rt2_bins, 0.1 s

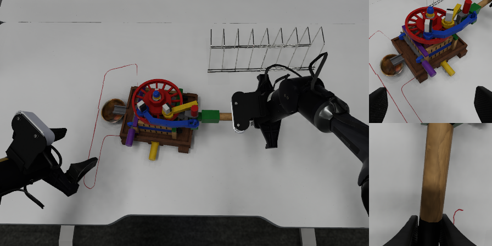R 358 -166 92, 24 19 -95, 96 10 26, 20. L 229 210 210, 57 -52 -64, -67 -74 1, 85. Camera -7 -10 853, 42 1 -91, 2 -100 -1

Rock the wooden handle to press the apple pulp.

0 130 129 128 128 129 131 205 128 128 128 128 128 128 39
